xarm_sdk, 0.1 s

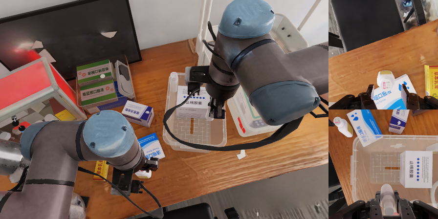R 347 -74 232, 0 0 -100, 100 4 0, 27. L 169 133 140, 0 0 -100, -4 100 0, 54. Camera 74 6 747, 44 11 -89, 13 -99 -5
right.set_servo_cartesian([347.4, -73.6, 231.8, -180.0, 0.2, 92.5])
right.set_gripper_position(266)
left.set_servo_cartesian([169.0, 133.4, 140.3, 179.7, -0.2, -177.5])
left.set_gripper_position(522)

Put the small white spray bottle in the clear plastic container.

right.set_servo_cartesian([347.6, -73.5, 212.2, -179.9, 0.2, 92.5])
right.set_gripper_position(1)
left.set_servo_cartesian([169.8, 132.9, 124.8, 179.8, -0.2, -177.5])
left.set_gripper_position(526)
